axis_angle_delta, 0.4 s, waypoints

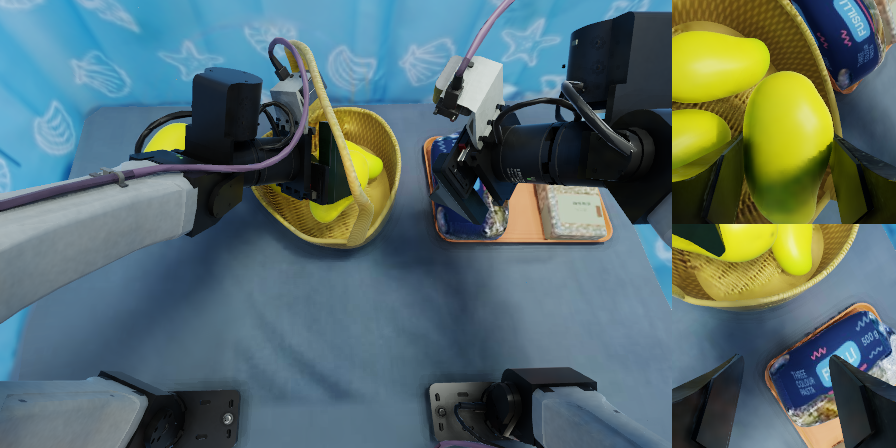R 286 -155 162, 47 56 -68, 83 -54 13, 69. L 316 -13 101, 39 -78 -49, -56 -63 54, 63. Camera 50 1 558, 39 -2 -92, -3 -100 1

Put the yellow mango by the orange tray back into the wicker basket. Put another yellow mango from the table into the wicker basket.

right position: -1.2 -0.7 0.1; rotation: -0.42 -0.36 -0.83 1.0; gripper: 7.0
left position: -2.0 -0.3 -4.2; rotation: 0.71 0.23 -0.67 17.5; gripper: 2.3
